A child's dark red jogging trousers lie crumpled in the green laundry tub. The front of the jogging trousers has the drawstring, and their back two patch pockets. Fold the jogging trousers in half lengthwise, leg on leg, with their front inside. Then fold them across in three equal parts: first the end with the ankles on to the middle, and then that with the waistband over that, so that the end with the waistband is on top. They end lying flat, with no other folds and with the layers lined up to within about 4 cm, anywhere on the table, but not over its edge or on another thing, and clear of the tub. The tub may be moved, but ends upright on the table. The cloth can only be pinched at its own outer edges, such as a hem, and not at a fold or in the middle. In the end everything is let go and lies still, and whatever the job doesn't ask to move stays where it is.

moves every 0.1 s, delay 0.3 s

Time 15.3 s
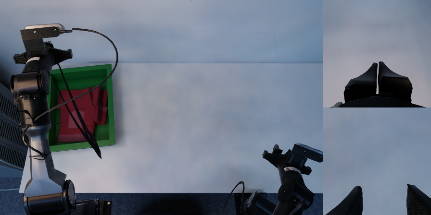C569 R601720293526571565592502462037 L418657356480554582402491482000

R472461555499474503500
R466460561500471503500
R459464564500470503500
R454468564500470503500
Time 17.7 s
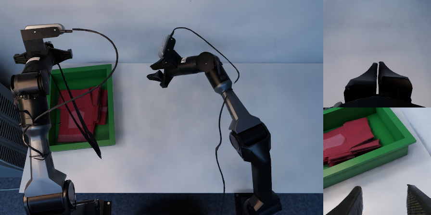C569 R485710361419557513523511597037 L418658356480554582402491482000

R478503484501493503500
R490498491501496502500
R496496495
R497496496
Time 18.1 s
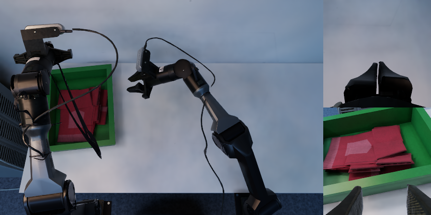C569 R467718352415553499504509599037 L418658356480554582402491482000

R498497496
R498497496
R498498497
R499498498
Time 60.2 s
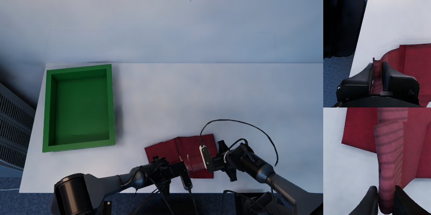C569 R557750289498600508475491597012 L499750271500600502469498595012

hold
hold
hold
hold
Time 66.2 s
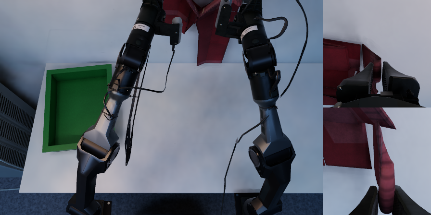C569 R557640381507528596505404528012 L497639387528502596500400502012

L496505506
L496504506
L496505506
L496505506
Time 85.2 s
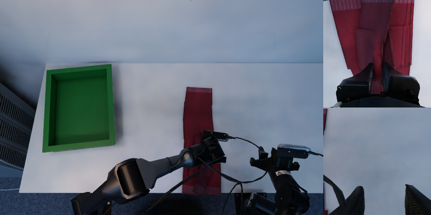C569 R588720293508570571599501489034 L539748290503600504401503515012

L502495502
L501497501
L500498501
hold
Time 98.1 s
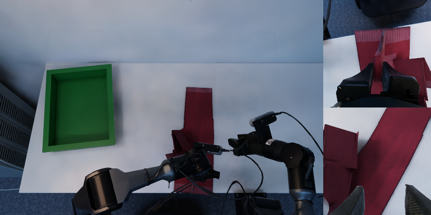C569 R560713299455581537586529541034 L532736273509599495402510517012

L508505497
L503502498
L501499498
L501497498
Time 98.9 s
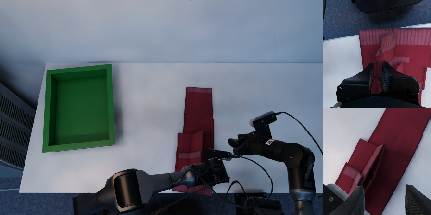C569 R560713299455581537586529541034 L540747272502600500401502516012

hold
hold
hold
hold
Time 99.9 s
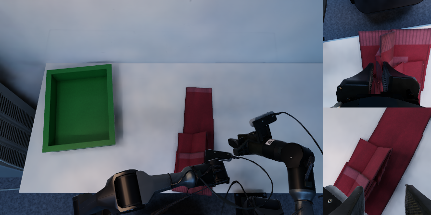C569 R560713299455581537586529541034 L540747271502600500401502515014

hold
hold
hold
L500494501
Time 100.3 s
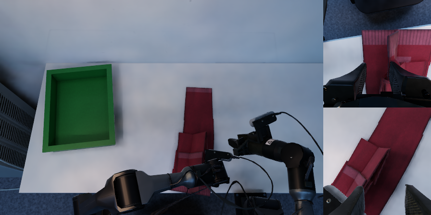C569 R560713299455581537586529541034 L540746271502600500401502515033

L500487501500500498500
L496479501501507497510
L493473501502513496510
L481483501503529499505
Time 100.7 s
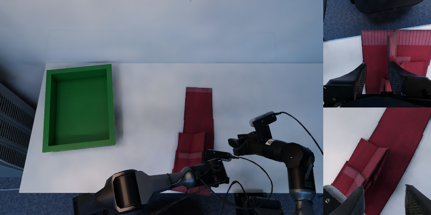C569 R560713299455581537586529541034 L539746271502600500401502515033

L471495500504542501500
L463508501504554503500
L461513502504560503500
L460515502504562502500
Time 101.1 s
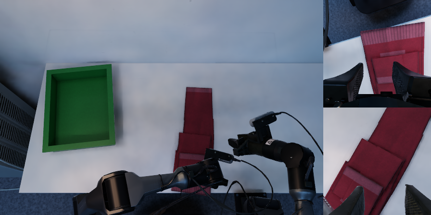C569 R560713299455581537586529541034 L536739270505600501406505534043

L459516500504563502500
L460516499503561501500
L461516499502558501500
L470512500502545500500
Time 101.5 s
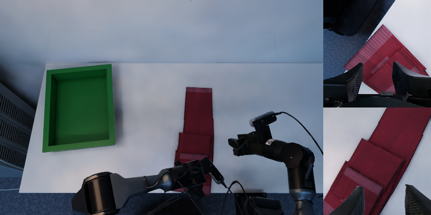C569 R560713299455581537586529541034 L521743268501600501448500585043

L479508501501533500500
L491504502501518499500
L497501503501509499500
L501500503501503499500
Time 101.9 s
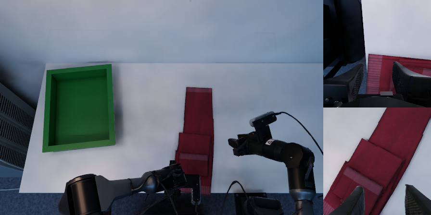C569 R560713299455581537586529541034 L507748266500600501506499600043

L501500503
L501500503
L501500503
L501500502
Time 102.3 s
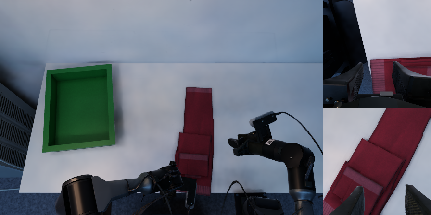C569 R560713299455581537586529541034 L505748266500600501517499599043

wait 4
L505505498
L510509496499499500500
L518517493499498500500
L523522491499497500500
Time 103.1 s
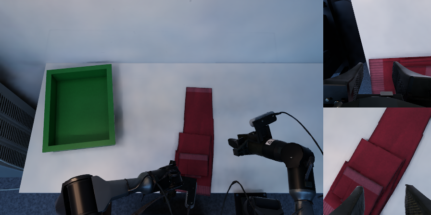C569 R560713299455581537586529541034 L505748266501600502517498598043

L523522490500497500500
L517515492
L513513493
L511513494
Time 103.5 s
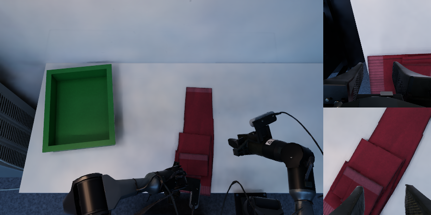C569 R560713299455581537586529541034 L510753266501600502516498599043

L510514494499499500500
L509513494
L509511495
L508509494
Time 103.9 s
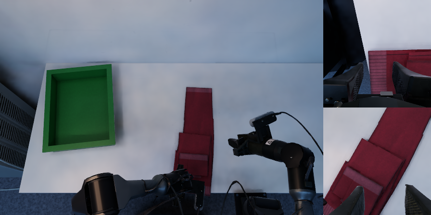C569 R560713299455581537586529541034 L514758264501600502515498599043

L506509495
L505510495
L504509496500498500500
L503507495500498500460
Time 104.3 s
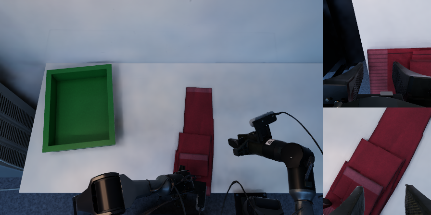C569 R560713299455581537586529541034 L515761264501600501515498599043

L502504495499499500460
L501503496499499501472
L500503497500499501489
L500503497499499501489
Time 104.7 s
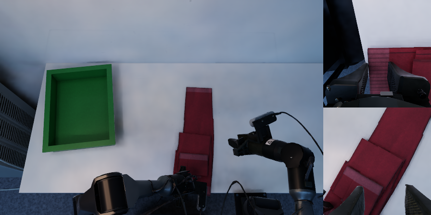C569 R560713299455581537586529541034 L516763264501600502514498599020

L500503497499500501489
L500503497
L500502497
L500502498
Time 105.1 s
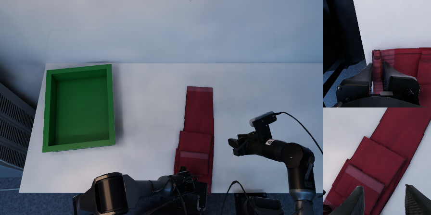C569 R560713299455581537586529541034 L516763264501600502513498599012

L500502498
L500502498
L500502498
L499502499
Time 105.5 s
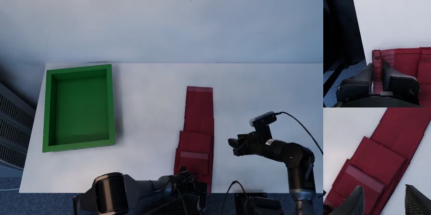C569 R560713299455581537586529541034 L517763263501600502513498599012

L499501499
L499501499
L499501499
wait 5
R498503501495505502500 L499500499503500501490
R495506501491509505500 L499500500505499502490
R491514503480521509500 L498498500511499503490
R489519504472531511500 L496497503516499504490
R486524506466541511500 L496495506521499503490
R485525508464545510500 L496494508524498501490
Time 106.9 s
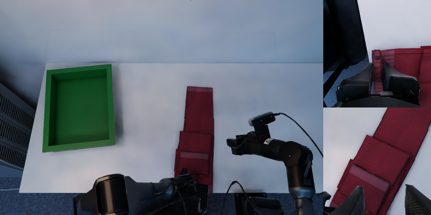C569 R558714299454582534587535534034 L517763262501600504513496599012

R484525509464548507500 L494493509524498499490
R484525509465549504500 L495492510522498496490
R483526507467549500500 L496491511517498496490
R481527506468550498500 L495493502513501498490
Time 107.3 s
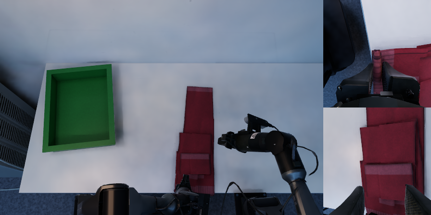C569 R551723298455588517585548478034 L518763260499597524515476596012

R500500500500500500500 L500500500500500500490
R500500500500500500500 L500500500500500500490
R502497500504493500500 L503503497499503500490
L501503500
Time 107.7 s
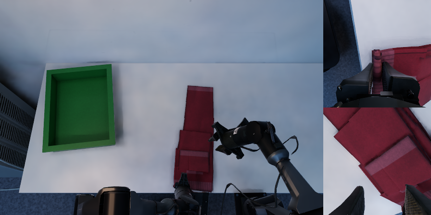C569 R544731299461592503560528425034 L517763265500593536507464593012

L501502500
L499502501
L498502501
L498502501
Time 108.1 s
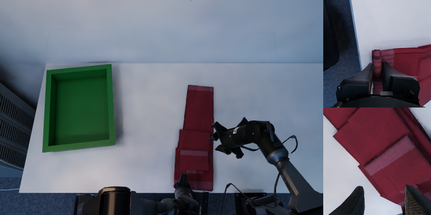C569 R544731299461592503563530428034 L518763265501594535507465593012

R498503501497507499500 L498502501
R495507501493513498500 L498502501
R489518501485526494500 L498502501
R485527503479536490500 L498502500
R482532505479544487500 L498501500
R481533505480547486500 L498501500
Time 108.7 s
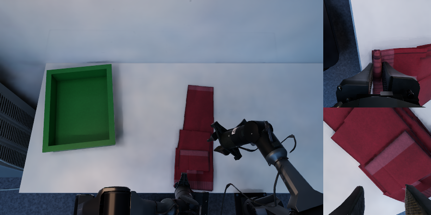C569 R543732298461592501555524420034 L518763265501593536507464593012

R484527504486538488500 L498501500
R487520504491529490500
R493511504497515494500
R497504504500507497500
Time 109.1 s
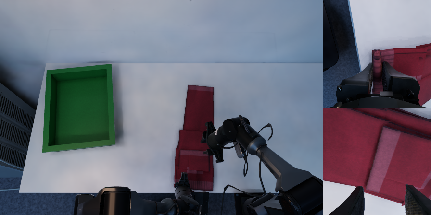C569 R536742298474596492514496401034 L518763265501593536508464593012

R499501505
R500501504
R500500504
R500500504
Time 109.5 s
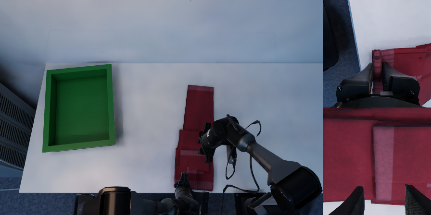C569 R533746299479597491494490401034 L518763265501593536508464593012

R500500503
R499501502
hold
hold
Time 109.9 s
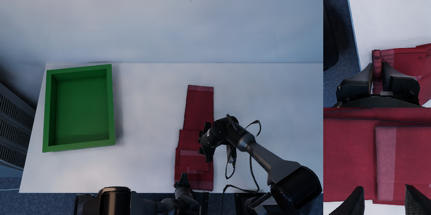C569 R533746300479597492494491401034 L518763265501593536508464593012

hold
hold
hold
R499505500
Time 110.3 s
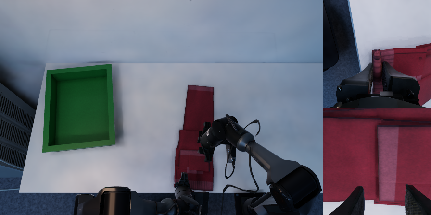C569 R533746300479598493494491401034 L518763265501593536508464593012

R498510499
R496518498499500499500
R496524496
R496525495
R498517495
R499513495
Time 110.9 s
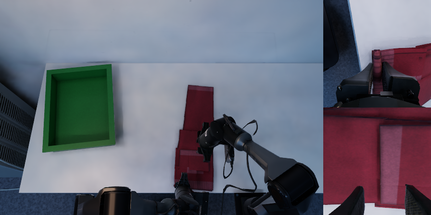C569 R532750300480598493495492401034 L518763265501593536508464593012

R499512495
R499513494498500499500
R499513494
R500512495
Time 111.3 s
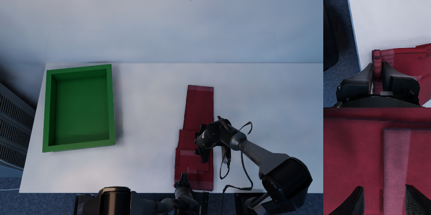C569 R531755301481598494494492400034 L518763265501593536508464593012

R501509495
R501509495
R501509495
R501508495499500500466
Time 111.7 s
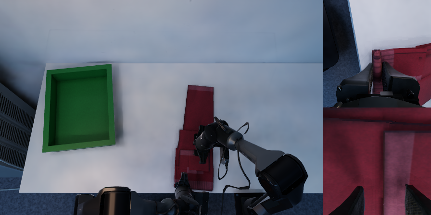C569 R531759301482598493495492400034 L518763265501593536508464593012

R501505495499500500466
R501503495499500500482
R501503494498500500490
R502503494498500500490
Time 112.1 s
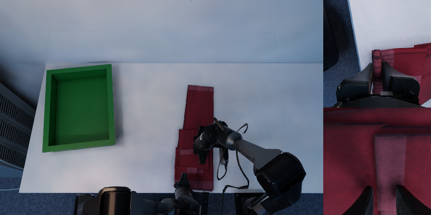C569 R531760301482598494494492400015 L518763265501593536508464593012

R502503494498500500490
R501502495
R501502496
R501501498
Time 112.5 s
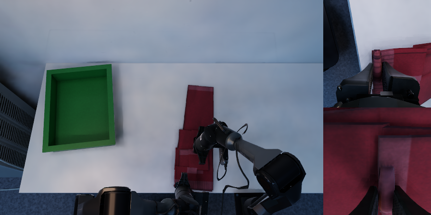C569 R531761300481598493494492400011 L518763265501593536508464593012

hold
hold
hold
hold
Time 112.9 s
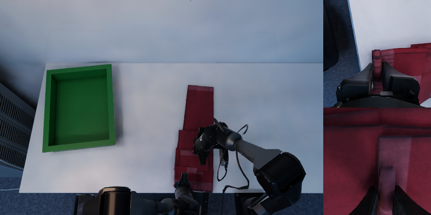C569 R531761299481598492494491401011 L518763265501593536508464593012

hold
R501496500 L499500500
R500491500499500500490 L499499501499501501490
R500480501497500501490 L500496503497502500490
R500469502496499501490 L500493504496503500490
R500461506497499502490 L500489508496502499490
R500458509 L500485512497501498490
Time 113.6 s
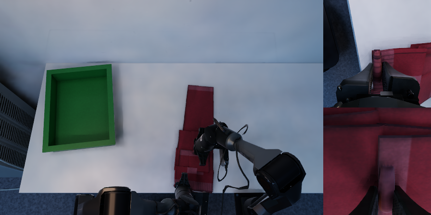C569 R531761299482598491494490401012 L518763265502593536510464593012

R501458513501499502490 L501479517501499497490
R502459517502499502490 L504474520504498496490
R503460519503500502490 L506469523506497495490
R504462519504500501490 L508464525508497494490
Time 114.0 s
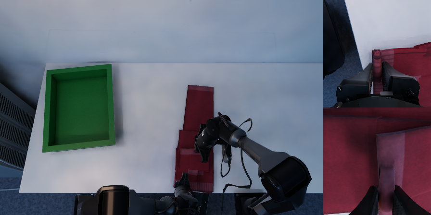C569 R531751300481597486496485401012 L517763265501595532516468593012

R504468516505499501490 L510464523508497493490
R504474513504499500490 L511467520507497493490
R503483510504500500490 L511472517504496493490
R503488507503500500490 L510476514503495492490
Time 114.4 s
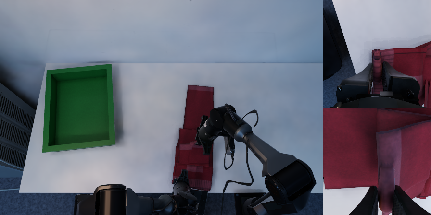C569 R531740304479597487496486401012 L516760268499593536519464592012

R503491506 L510477512502496492490
R502491505 L510478511502496492490
R502491505503500500490 L510479511502496493490
R502491505503500500490 L509479512501496493490
